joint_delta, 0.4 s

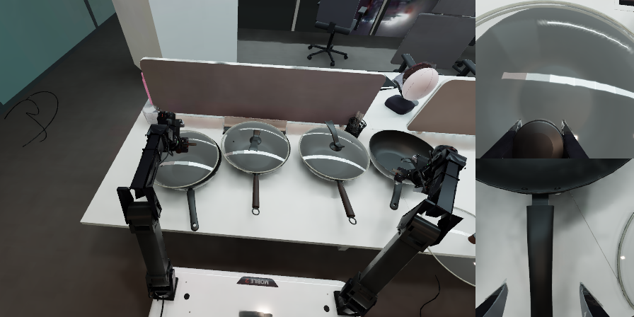R joints -36 121 120 -68 -3 -6, 397 -582 144, 28 -16 -95, -49 -87 0, 60. L joints 5 109 104 -51 0 1, 488 347 179, 53 4 -85, 8 -100 0, 33. Camera -113 72 874, 63 2 -78, 7 -100 2

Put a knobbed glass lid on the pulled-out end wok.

R500500500500500500501 L487510518531494493467
